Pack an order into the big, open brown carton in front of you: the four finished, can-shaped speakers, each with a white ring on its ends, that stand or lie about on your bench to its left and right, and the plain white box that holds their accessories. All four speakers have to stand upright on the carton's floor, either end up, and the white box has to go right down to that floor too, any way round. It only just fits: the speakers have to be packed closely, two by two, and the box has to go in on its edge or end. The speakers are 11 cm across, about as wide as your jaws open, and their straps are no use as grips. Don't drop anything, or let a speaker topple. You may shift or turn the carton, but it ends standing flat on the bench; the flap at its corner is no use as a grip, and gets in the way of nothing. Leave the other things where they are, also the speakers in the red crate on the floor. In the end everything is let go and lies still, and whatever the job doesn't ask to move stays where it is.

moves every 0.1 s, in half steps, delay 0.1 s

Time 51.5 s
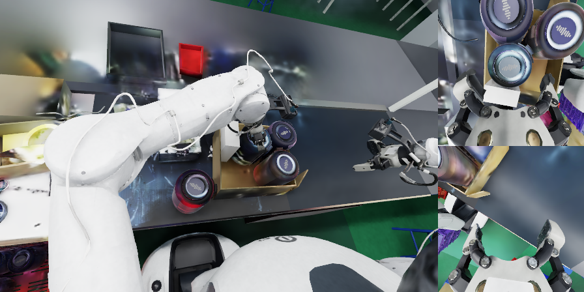C559 R658625319473592529572499569120e665532231 L570635334551585512523500403120e472583281

L425494432500502502500e415518461
L409506418500504502500e401526445
L402514409498506502500
L401516406
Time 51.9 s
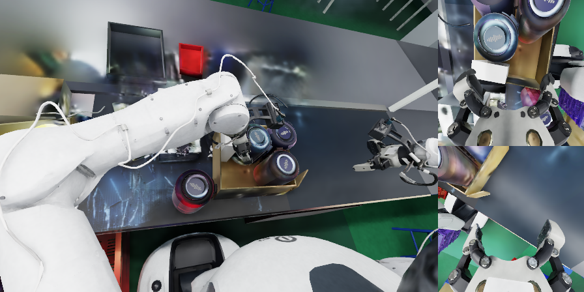C559 R658625319473592529572499569120e665532231 L554633320550586512522501402120e455585272

L403514405498504502500
L403514405498506502500
L410514414e427510396
L417514419498504502500e439510394
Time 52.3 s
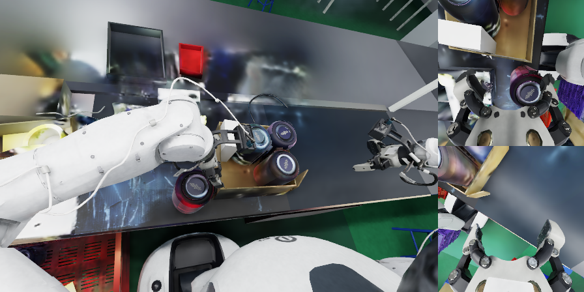C559 R658625319473592529572499569120e665532231 L534635302550586510519501402120e437585254

L433512433
L445508445
L463506462
L476506474
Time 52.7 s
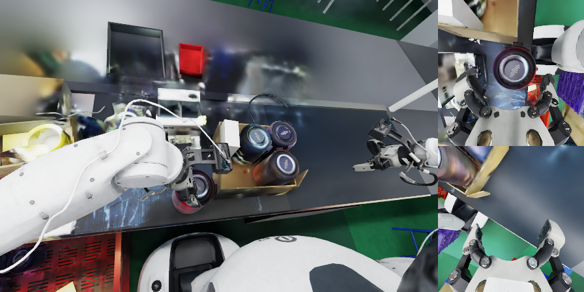C559 R658625319473592529572499569120e665532231 L521637290549587509517500402120e428585237

L488504486
L495502493
hold
hold
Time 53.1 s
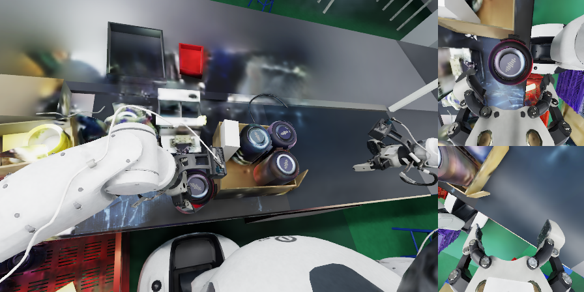C559 R658625319473592529572499569120e665532231 L519638288549587509518500402120e426584233

hold
L504510499
L510518499
L514524500
L516528500
L518530501
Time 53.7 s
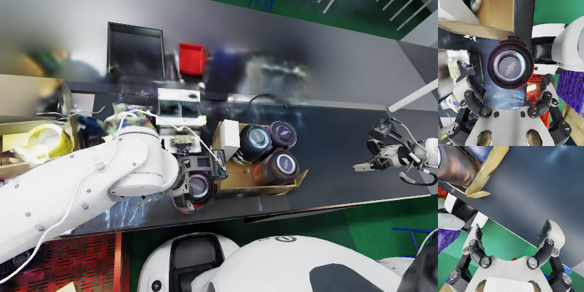C559 R658625319473592529572499569120e665532231 L521641288549587509517500401120e427585234

L520530501
L514524500
L508522499
L502514498
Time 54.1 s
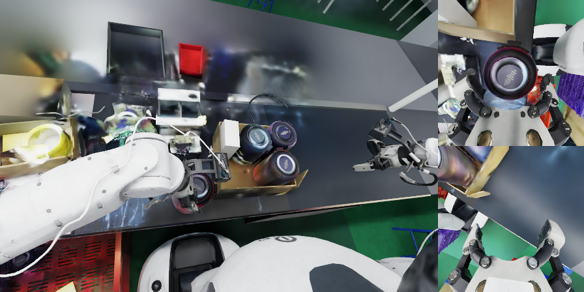C559 R658625319473592529572499569120e665532231 L524646289549587509517500401120e428588237

L500506498
hold
hold
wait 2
L500502498500502500460
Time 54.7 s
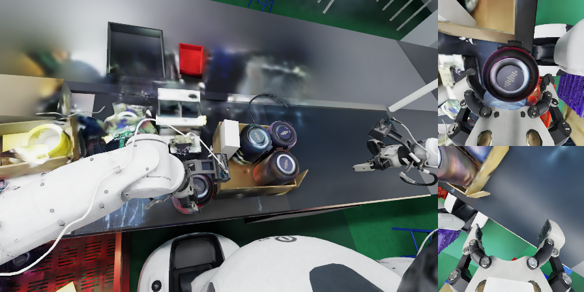C559 R658625319473592529572499569120e665532231 L524647289549587509517500401120e428588237

L500502498500502500460
L500502498500500500460
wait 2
L502488502
L501474504504502501490
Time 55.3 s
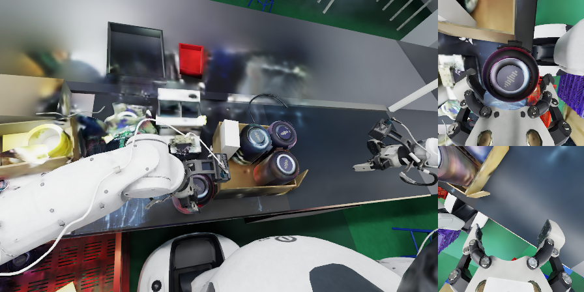C559 R658625319473592529572499569120e665532231 L524647288549587508517500401120e428588237

L504436511506502501490
L506408513506500499490
L510382518509500497490
L508370513506500499490
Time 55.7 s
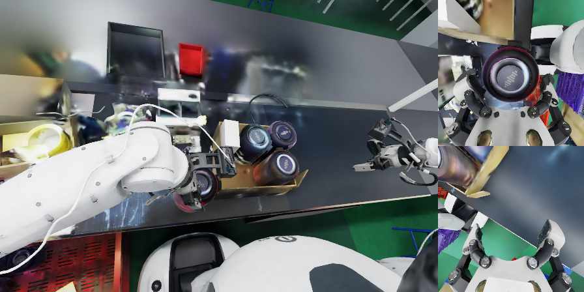C559 R658625319473592529572499569120e665532231 L524635289549587508517500401120e429584239

L514380514506498499490
L518398515504498499490
L543426523502494500490
L565444538504490501490
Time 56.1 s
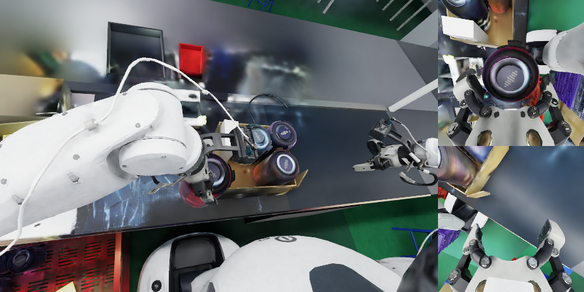C559 R658625319473592529572499569120e665532231 L528614290548587508519499402120e432578246

L588456546502486500490
L601460555502480500490
L599464555502482498490
L589466552504482499490e574448560
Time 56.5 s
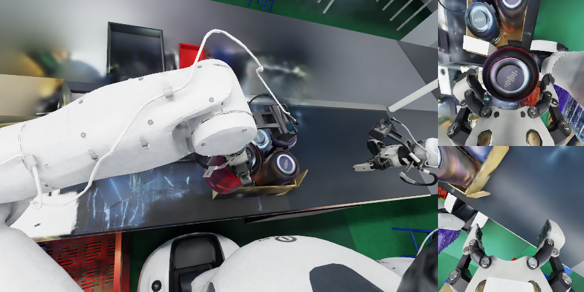C559 R658625319473592529572499569120e665532231 L546606299546587514531499405120e445572263

L572472545504484499490e561448539
L557478537504488501490
L540486528502490498490
L529490521502492498490
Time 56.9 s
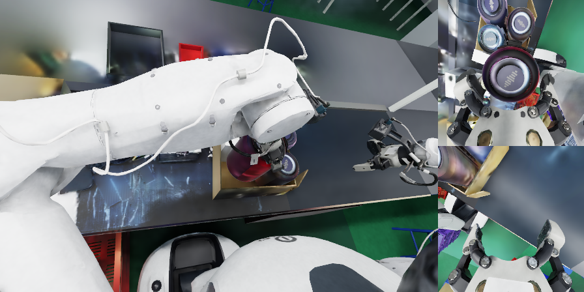C559 R658625319473592529572499569120e665532231 L559603307545587519541499409120e457565272

L512492512e510478499
L505490505e501480496
L499490506
L499492506
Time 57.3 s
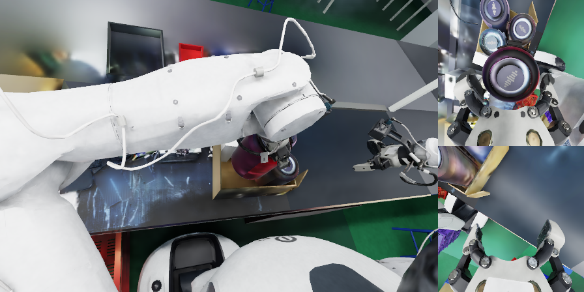C559 R658625319473592529572499569120e665532231 L562603309544587520543499410120e459563273

L501492504
L501492504
L501492504
L500494502
L500496502
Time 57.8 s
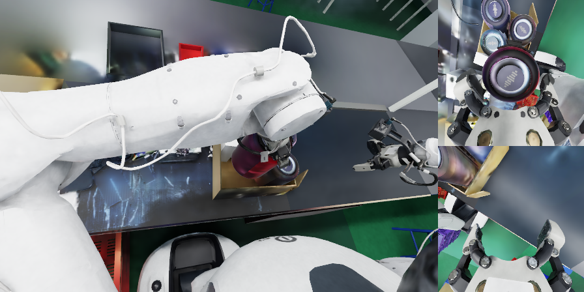C559 R658625319473592529572499569120e665532231 L562602309544587521543500410120e459562273

hold
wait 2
L498512500
L496524499
L496538497
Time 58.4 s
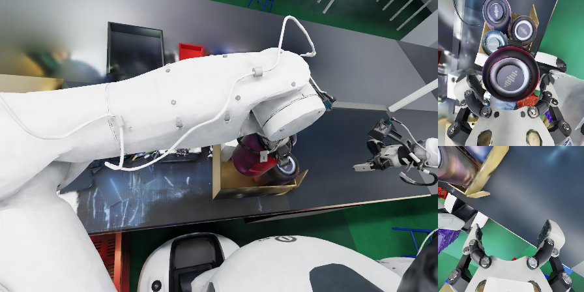C559 R658625319473592529572499569120e665532231 L562602310545587522543501410120e459563273

L498542498
L499544496e494506497
L497544495e494506497
L496544497
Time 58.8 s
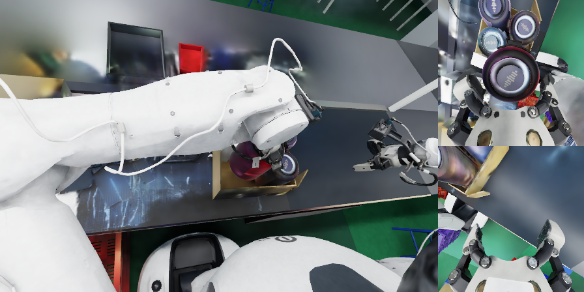C559 R658625319473592529572499569120e665532231 L562610310545587522543500410120e458565273

L498544498
L499544496
L497544495
L497552495
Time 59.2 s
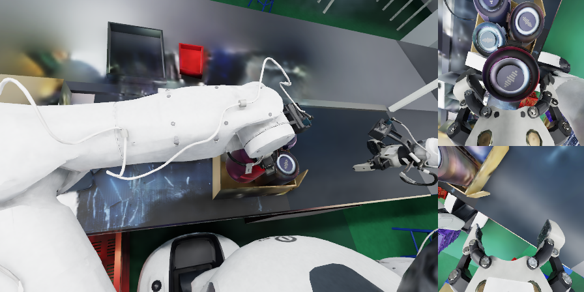C559 R658625319473592529572499569120e665532231 L562618310545587522543501410120e457568273

L497560495
L497568493
L497572493
L499570494e499548504
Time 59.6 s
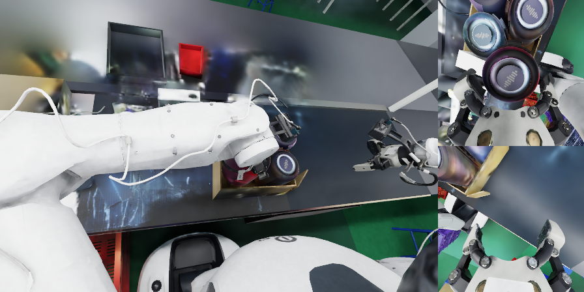C559 R658625319473592529572499569120e665532231 L561629310545586522543501410120e457573273

L499568496e502550502
L499554490
L498540490
L496528489
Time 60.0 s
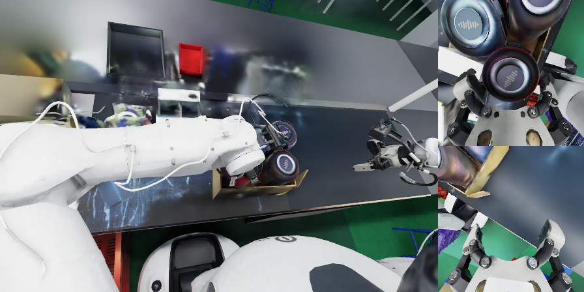C559 R658625319473592529572499569120e665532231 L561640310545587522543501410120e457580274

L494524489
L495518491
L497516493
L499510496
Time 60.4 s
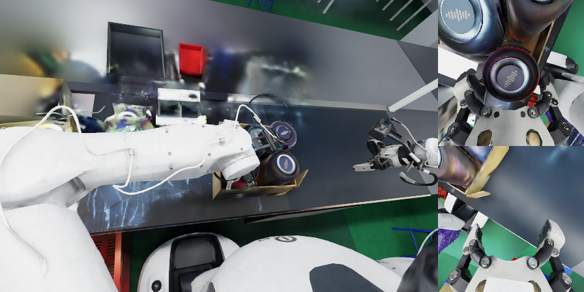C559 R658625319473592529572499569120e665532231 L560644308545587522543500410120e456582273

L499506496
L501504496
L501504496
hold
